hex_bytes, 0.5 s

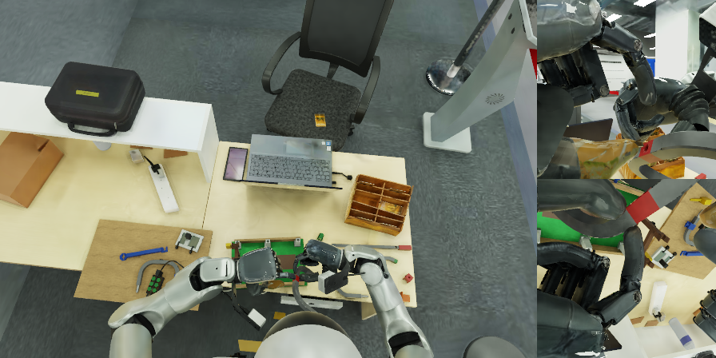R 95 1029 227, -71 55 -44, -68 -41 61, 10, tips 29 115 122, 18 133 131, 2 107 74, -19 110 78, -39 109 74. L 61 994 201, 71 70 3, -66 68 -33, 33, tips 55 -110 116, 59 -150 129, 28 -105 68, 7 -114 72, -12 -119 68. Camera 1320, 1 89 46, 100 -1 0

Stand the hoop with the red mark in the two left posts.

800800800800800800FFF8008008008008008008008008008008008008008008008088088E27CE7DB83EAF3800800800800800800800800800800800800800800800
